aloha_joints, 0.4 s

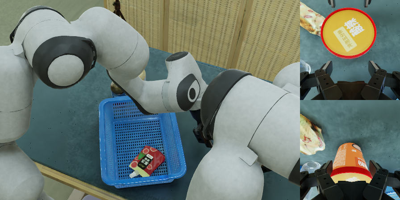R joints 4 7 -25 -142 44 130 -4, 427 -329 116, 5 50 -87, -99 12 1, 70. L joints -18 24 -22 -123 -44 155 53, 446 -176 113, -7 -49 -87, -99 13 0, 70. Camera -225 -236 1062, 59 26 -77, 40 -91 0
[-0.313, 0.416, -0.385, -2.153, -0.761, 2.700, 0.929, 0.83, 0.071, 0.127, -0.441, -2.475, 0.765, 2.276, -0.065, 0.83]

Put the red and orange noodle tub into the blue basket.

[-0.359, 0.530, -0.387, -2.083, -0.760, 2.769, 0.926, 0.83, 0.092, 0.210, -0.382, -2.479, 0.903, 2.347, -0.137, 0.82]
